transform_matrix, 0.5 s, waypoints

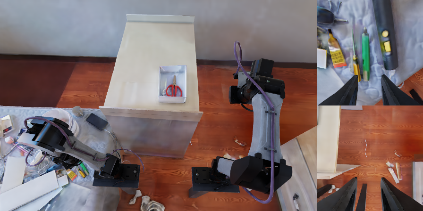R 275 -279 463, 48 -1 -88, -1 -100 1, 31. L 73 484 95, 12 11 -99, 70 -71 0, 30. Camera -163 28 1071, 53 2 -85, 4 -100 0
right matrix: 0.875 -0.006 0.483 0.275 0.001 -1.000 -0.014 -0.279 0.483 0.012 -0.875 0.463; gripper: 0.031
left matrix: 0.703 0.701 0.120 0.073 0.692 -0.714 0.111 0.484 0.163 0.005 -0.987 0.095; gripper: 0.030

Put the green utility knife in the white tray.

right matrix: 0.875 -0.004 0.484 0.275 0.001 -1.000 -0.012 -0.279 0.484 0.011 -0.875 0.463; gripper: 0.032
left matrix: 0.697 0.700 0.152 0.075 0.684 -0.714 0.151 0.498 0.214 -0.001 -0.977 0.006
